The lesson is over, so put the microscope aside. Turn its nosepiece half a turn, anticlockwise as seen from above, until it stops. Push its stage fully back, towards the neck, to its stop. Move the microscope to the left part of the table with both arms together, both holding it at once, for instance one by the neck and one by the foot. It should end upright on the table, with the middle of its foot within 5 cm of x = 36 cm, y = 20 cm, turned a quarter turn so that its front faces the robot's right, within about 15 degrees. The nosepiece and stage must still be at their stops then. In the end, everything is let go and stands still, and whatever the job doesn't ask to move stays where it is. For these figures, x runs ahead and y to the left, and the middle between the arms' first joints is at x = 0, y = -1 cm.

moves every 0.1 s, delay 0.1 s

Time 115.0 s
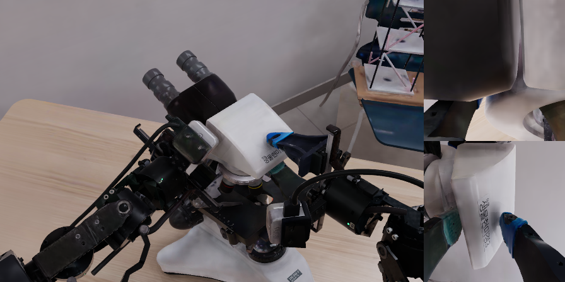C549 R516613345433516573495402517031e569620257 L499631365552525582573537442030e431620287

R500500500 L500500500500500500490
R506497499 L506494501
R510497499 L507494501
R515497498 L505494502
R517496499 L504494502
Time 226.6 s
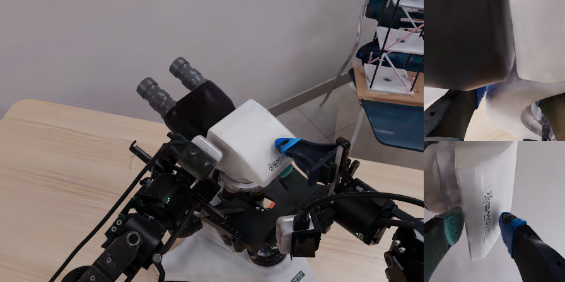C549 R518613343433509574494400507030e570620255 L498631360541522588579540453031e440631275

R495494501 L501492500
R495494501 L501492500
R495494501 L500492500
R495494501 L500492500
R495494501 L501492500503501499490
R495494501 L501491500503501498490
R495494501 L501492500503501499490
R495494501 L500492500
R495494501 L500492500
R495494501 L501491500503501499490
R495494501 L501492500503501498490
R495494501 L501485501505501497490
R495494501 L502479502507501497490
R495494501 L502474502508501496490
R495494501 L503468503510501495490
R495494501 L503463503512501494490
R495494501 L504457504514501493490
R495493501 L504455504514502493490
R495492501502499502490 L504453504515502492490
R495490501 L504450504516502492490
R495489501502499502490 L504447504517502491490
R495488501503499502490 L504445504518502491490
R495487501503499502490 L504442504519502491490
R494486502504499503490 L504440505519501490490
R493485502504499503490 L503437505520501490490
R491484502504498503490 L501434505521501489490
R489482502505498503490 L499432505522501489490
R487483502505497503490 L496432505522500489490
R500500500500500500490 L500500500500500500490
R500500500 L500500500500500500490
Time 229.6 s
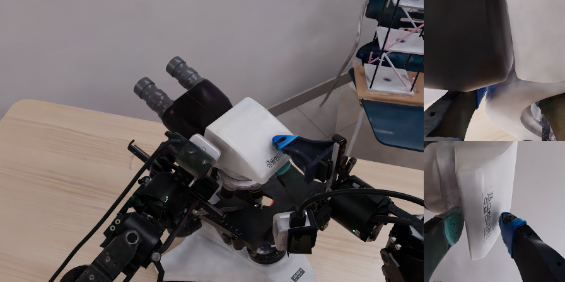C549 R518613344433510574493400507030e569620256 L497631360541521589579540454031e440631275

L504493501
R497498500 L503493502
R497498500 L503493502
R497498500 L503493502
R497498500 L502493502
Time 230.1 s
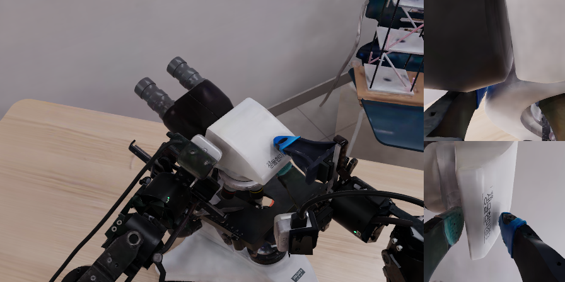C549 R518613344433509574493400507030e569620256 L497631360541521589579541454030e441631275

R494494500500498501490 L502489503503500497490
R491490501500498502490 L502485505504500496490
R489489503 L500480507505500495490
R488488505499498501490 L499476509506500494490
R486488506 L499472511507500493490
R486487506500498501490 L499468511508500493490
R486487506500498500490 L499464512509501492490
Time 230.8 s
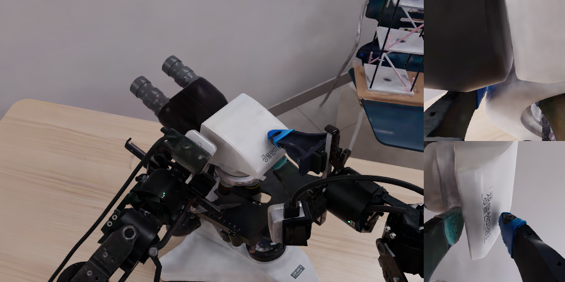C549 R516612347434514574490401510030e568620259 L495631362540522589581537454030e440631276

R485487506500498500490 L499461512510501491490
R486487505 L500457512512501491490
R488487503501497501490 L501452511514501491490
R489483502503497502490 L503448510516501491490
R490479501505497503490 L504443509518502490490
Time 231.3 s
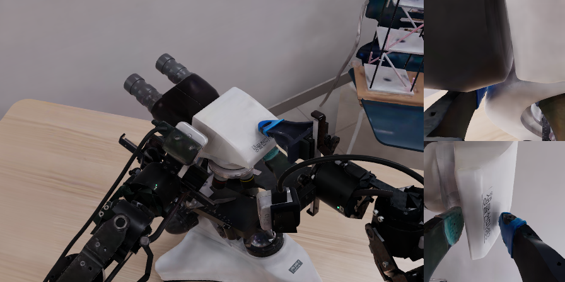C549 R514612349434518573488402513030e567619263 L494631364541524588582533453030e440631276

R491475500507497504490 L506438508520502490490
R491471500509497505490e502494506 L507434507521502489490
R491469500509497505490e503494507 L507435507521502489490
R491467500510497505490 L507435507521502489490
R491465499511497505490 L507435506521502489490
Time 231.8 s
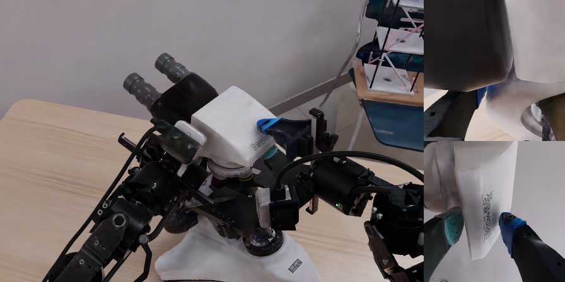C549 R513611349434518573488402513030e568618264 L493631364541523588582533453030e440631276

R491463499511497506490 L507435506521502489490
R491461499512497506490 L507435506521502489490
R490459499513497506490 L507435506521502489490
R490457499514497507490 L507435506521502489490
R489455498514496507490 L507435506521502489490
R488455499514496507490 L505435506521502489490
R486455499514496507490 L503435506521501489490
R484455499514495507490 L500436506521501489490
R481455500514495507490 L497435506521500490490
R480454500514494508490 L495435507521500490490
R478454499514494508490 L494435506521500491490
R478455498513493508490 L493436505521500491490
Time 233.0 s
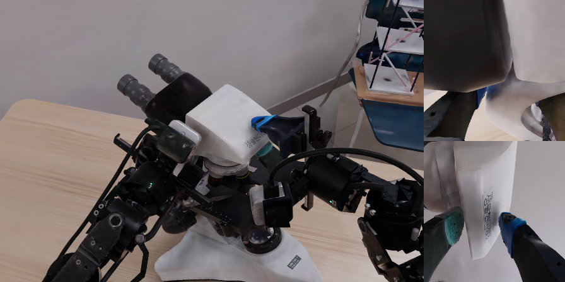C549 R511611350434518573486402512030e567618265 L491631365540523589583532454030e439631276

R477456497513493508490 L493436505521499491490
R477457497513493509490 L492437505521499492490
R477457497512493509490 L492437506521500492490
R476457497512493509490 L491437506521500493490
R476457496512492508490 L491437506521499493490
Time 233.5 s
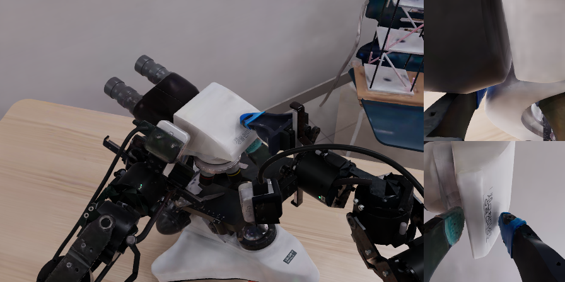C549 R507610351432517571487402512030e565618267 L487631365538522590585531457030e438630274

R476457496512492508490 L491437506521499494490
R476457496512492508490 L491438506521499494490
R476457495512492508490 L491437506522499494490
R475457495512492508490 L491437506522499494490
R477460495511493508490 L492437506522500495490
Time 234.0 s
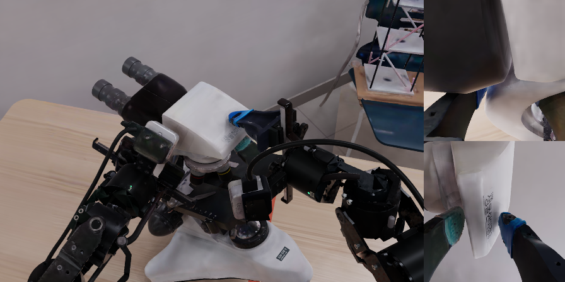C549 R504610352430518569486402511029e564618269 L483631364535522591586530459030e436630273

R478464494510493508490 L492438506522500495490
R481467494509493507490 L495437506522500495490
R483469494508494506490e500494507 L497437506521500495490
R483472494507494506490 L497446506518500496490
R484475494507494506490 L498455505516501498490
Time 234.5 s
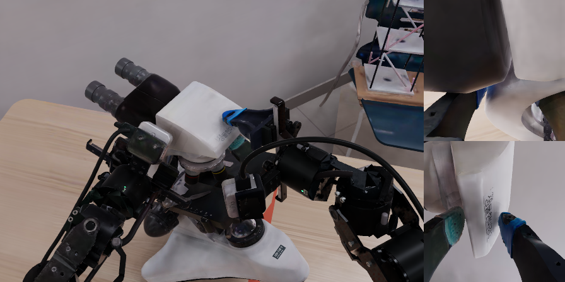C549 R502610352430518569486402512029e563617270 L482631364534522591587530460030e435630272

R485479494506494505490 L498463505513501498490
R486484493504494504490 L497471504510500499490
R486489493502495503490 L497478503508500500490
R487493493501495503490 L496486502505500501490
R487493493501495503490 L496486502505500501490
R487493493501495503490 L496485502505500501490
R486493493501495503490 L496485502505500501490
R486493493501495503490 L496485502505500501490
R486493493501495503490 L496485502505500501490
R487493493501495503490 L496485502505500501490
R486493493501495503490 L496485502505500501490
R486493493501495503490 L496485502505500501490
R487493493501495503490 L496485502505500501490
R486493493501495503490 L496485502505500501490
R486493493501495503490 L496485502505500501490
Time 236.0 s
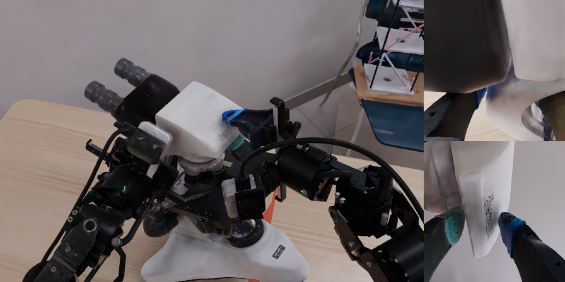C549 R502610352430518569486402511029e564617271 L482631364534522591587530460030e435630272

R487493493501495503490 L496485502505500501490
R487492493501495503490 L496485502505500501490
R486488494502495503490 L497477503508500500490
R486484494504495504490 L497470505511500499490
R486481494505495504490 L497463505513500498490
R486477494506494505490 L497456506515500497490
R485473494507494506490 L498449507518500497490
R485469494508494506490 L498442507520500496490
R485467494509494507490 L498440507521501495490
R485465494510494507490 L499437507522501495490
R484462494511494507490 L499437507522501495490
R484459494511494508490 L498437507522501495490
R483456494512493508490 L498437507522501495490
R482454494513493509490 L497437507522500495490
R480454494513493509490 L495437507522500495490
R478454493513493509490 L492437507522500495490
R474454494513492509490 L488437506522499496490
R471454494512491509490 L485438507522498496490
R468454494512491509490 L482438507522498496490
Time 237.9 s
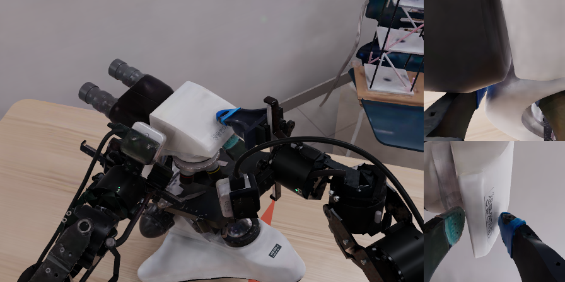C549 R499611353429517568486402511029e562617272 L478631364533522592587530462031e434629271

R466454493513490509490 L481438507522498496490
R464454493513490510490 L479438507522498497490
R463453492513490510490 L478438507522497497490
R462453492512489510490 L477438507522497498490
R462453491512489509490 L478438508522497498490
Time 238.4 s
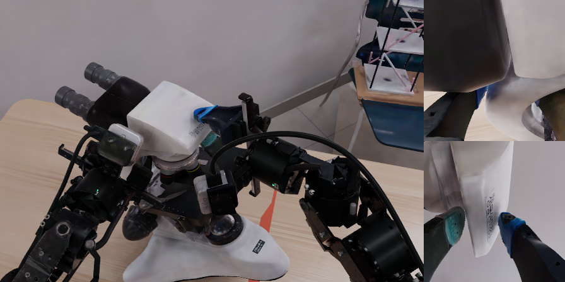C549 R491611354426517565486401510029e558617276 L470631363529522593589529465031e431628268

R462453491512489510490 L478438508522497499490
R462453490512489510490 L477438508523497499490
R461453490512489510490 L476438508523497500490
R461453489511489510490 L476438508523497501490
R460453489511489510490 L476438509522497501490
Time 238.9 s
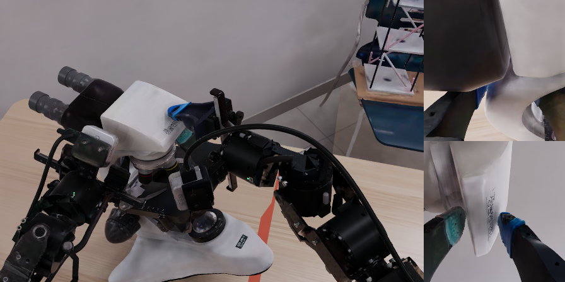C549 R482610354423517561486402510028e553615280 L461631363525522594591527470031e428627264

R460453489511489510490 L476438509523497502490
R460453488511489511490e488487516 L475437509523497502490
R460453488511489511490e488486516 L475437509523497503490
R460454488511489511490 L475437510523497504490
R460454488511489511490 L475437510524497504490
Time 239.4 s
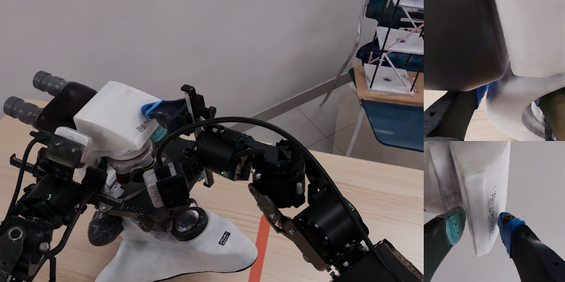C549 R474610355420517557485402509028e549613284 L453632362521523595593525473031e426625262

R459453488510489511490 L474436510524497505490
R459454487510488511490 L474436510523497505490
R459454486510488511490e485484514 L473436510523497506490
R460454487510489511490e486483514 L474435511524497506490
R462455487510490511490 L476435511524497506490
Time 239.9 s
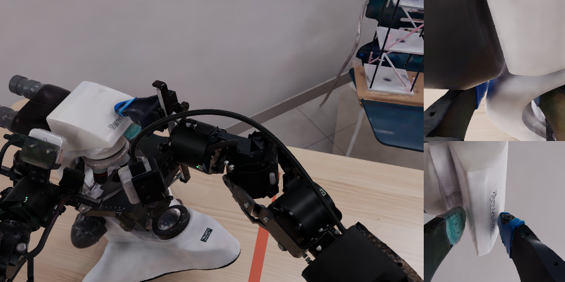C549 R465610355416517552485402508028e544610287 L444633362517523596594524477031e424624259

R464455486510490512490 L477434511523497506490
R467458486508491511490 L480434511523497507490
R470462487507492510490 L482434511524498507490
R474465487507492509490e493487508 L486433511524498506490
R477469487506493508490e496487507 L488433511524499506490
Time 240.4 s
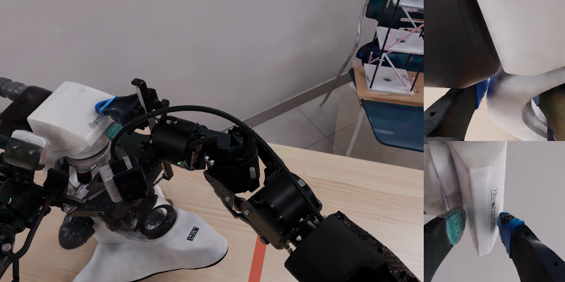C549 R460610355415517550485401508027e540607289 L439633362515523596595524480030e423623259

R480472487505493507490 L489442510520499507490
R482475487505494507490 L490451509517499507490
R483481488503494505490 L489459508514499507490
R484488488501494504490 L489467506511499508490
R486495489500495502490 L489476505508499508490
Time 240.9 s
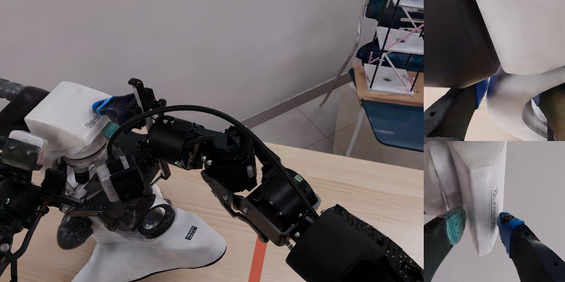C549 R459610355415517550485401508027e541605290 L439633362514523596595524480030e423623258

R487501489498495501490 L488484504505498508490
R487500489498495501490 L488483504505498508490
R487500489498495501490 L488482504506498508490
R487500489498495501490 L488482504506498508490
R487500489498495501490 L488482504506498508490
R487500489498495501490 L488482504506498508490
R487500489498495501490 L488482504506498508490
R487499489499495501490 L488482504506498508490
R487500489498495501490 L488482504506498508490
R487500489498495501490 L488482504506499508490
R487500489498495500490 L488482504506499508490
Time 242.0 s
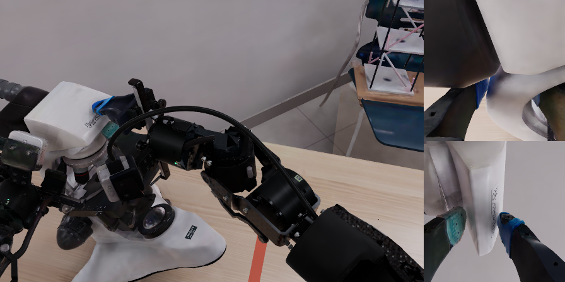C549 R459610355415516550485401507027e541605290 L439633362514523596595524480030e423623258

R487500489498495500490 L488482505506498508490
R487500489498495500490 L488482505506498508490
R487500489498495501490 L488482504506498508490
R500500500500500500490 L500500500500500500490
hold
L499494501
L498493502
L499493502
L499493501
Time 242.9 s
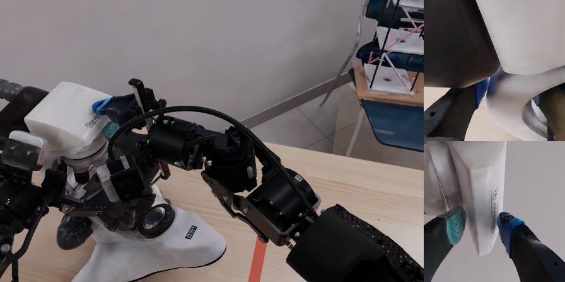C549 R459610355415516550485401507027e541605290 L439633362514523596595524481030e423623258

L499493501
R496504497498499499490 L499483504505500501490
R494507495496498498490 L499472507509500500490
R494506495496498498490 L499461508513500500490
R494505495497498499490 L499451510517500500490
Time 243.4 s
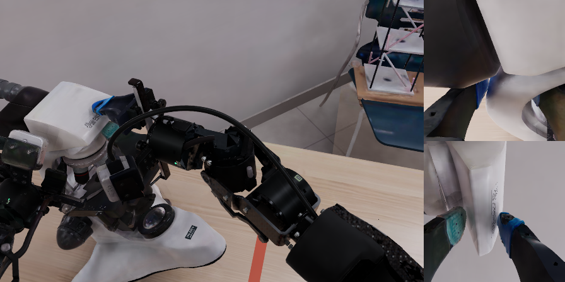C549 R459610355415517550485401508027e541605290 L439633362513524596595524481030e424624258

R494505494497498499490 L498440511521501500490
R493505494497498499490 L498430512524501499490
R493504494497498499490 L498425512526500499490
R493504494497498499490 L498421512528500499490
R493504493497497499490 L499421511527501500490
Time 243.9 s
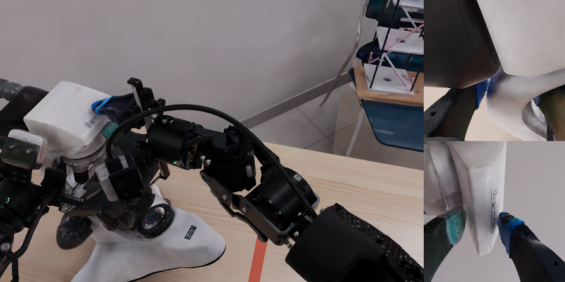C549 R459610356415517550485401508027e541605290 L439633362513524596595523482030e424624258

R494504493498497500490 L500422511527501500490
R494503493498497500490 L500422511527501500490
R495503493498497500490 L500422510527501500490
R495503493498497500490 L501422510527501501490
R496503492498497501490 L502422510528501501490
R496503492 L502422510528501501490
R496503492 L502422509528501501490
R496502492499498501490 L502422509527501501490
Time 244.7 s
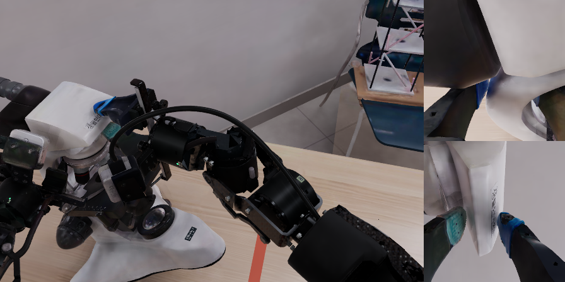C549 R460610355415516549486401508027e542605290 L439633362513523596595524481030e425624258

R497502492 L502422509528500501490
R497502492499497501490e504499500 L502422508528500501490
R497502492499497501490 L503422508528501502490
R497502492 L503423508527501502490
R497501493499498501490 L503423508528501502490
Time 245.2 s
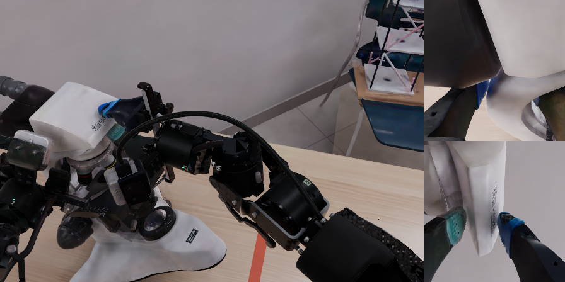C549 R462610354414514550488401508027e544606289 L440632362512523597595526482030e425624258

R497501492500498502490 L504423508528501502490
R498501492500498502490 L504423507528501502490
R499501492500497502490 L505423506528501503490
R499501492500497502490 L505423506528501503490
R499500492500498502490 L506424506528501503490
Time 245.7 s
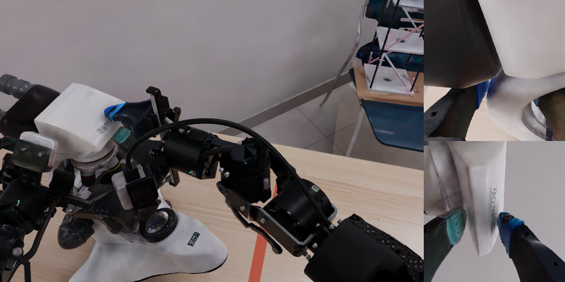C549 R464610353414511549491401506027e546607288 L442632361512522597594529482029e425625258

R500500492500498502490 L506424506528501503490
R501500492500498503490 L507424505528501504490
R501500492500498503490 L508424505528500504490
R502500492500498504490 L508424504528500504490
R502500492501498504490 L509424504528501504490
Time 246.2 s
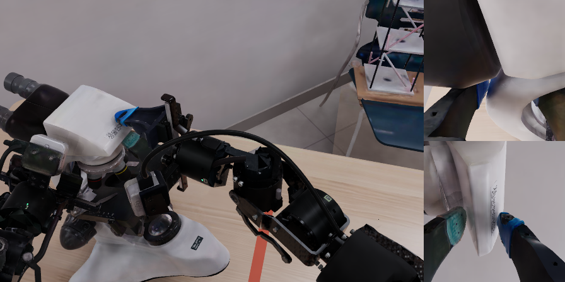C549 R467611352413507549495400505027e550609286 L445631360511520597593533483029e425625257

R503500491501498504490 L509425503528501504490
R504500490501498504490 L510425503529501505490
R505501490501498505490 L511425502529501505490
R505501490501498505490 L512425501529500505490
R505501490501498505490 L512426501529500505490
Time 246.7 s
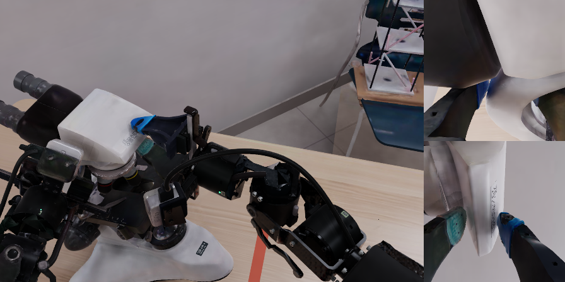C549 R473611349413499549502400502027e553612282 L449630358510518598590540483029e426625256

R505501491501498505490 L512426501529501505490
R503501491501498504490 L511427501529501504490
R502500492500498504490 L510427502529501504490
R500499493500498503490 L508427502528501503490
R498498494500498503490 L507427503528501503490
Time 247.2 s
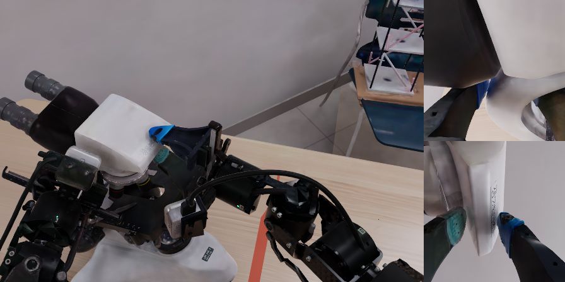C549 R478613347413493549507400499027e556614279 L453630356509516598588545485029e427626256

R496498495499498502490 L505439504523501502490
R494497496 L503450504519501502490
R493496496 L502460504515501502490
R493496497 L502470503511501502490
R493496497 L502480502507501502490
